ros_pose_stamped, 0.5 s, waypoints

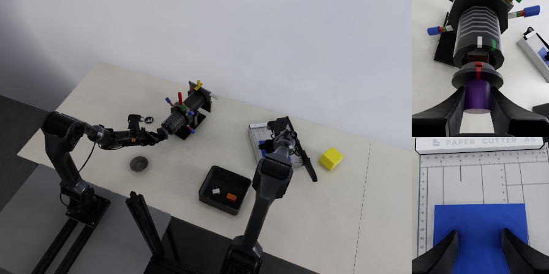R 505 -285 55, 42 22 -88, 47 -88 0, 51. L 347 170 102, 67 -50 -54, -23 -84 49, 28. Camera -275 -278 1154, 54 21 -82, 36 -93 0
right_pose: {position: {x: 0.5047, y: -0.2853, z: 0.0549}, orientation: {x: -0.942, y: -0.234, z: -0.235, w: 0.056}}
right_gripper: {position: 0.0509}
left_pose: {position: {x: 0.3472, y: 0.1703, z: 0.1018}, orientation: {x: 0.878, y: -0.005, z: 0.386, w: 0.282}}
left_gripper: {position: 0.0278}

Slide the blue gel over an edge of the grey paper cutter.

right_pose: {position: {x: 0.5028, y: -0.2863, z: 0.0509}, orientation: {x: -0.943, y: -0.232, z: -0.231, w: 0.054}}
right_gripper: {position: 0.0502}
left_pose: {position: {x: 0.3566, y: 0.1657, z: 0.1034}, orientation: {x: 0.873, y: 0.002, z: 0.391, w: 0.291}}
left_gripper: {position: 0.0000}
